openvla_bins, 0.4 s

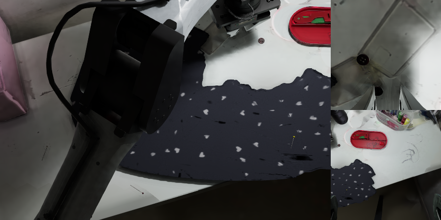R 318 -112 444, 8 -11 99, 100 -4 -9, 98. L 123 -142 796, 7 33 94, 94 -33 4, 26. Camera 708, -9 -38 -92

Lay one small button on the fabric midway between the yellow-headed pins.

128 128 128 128 128 128 255 128 128 129 127 129 127 67
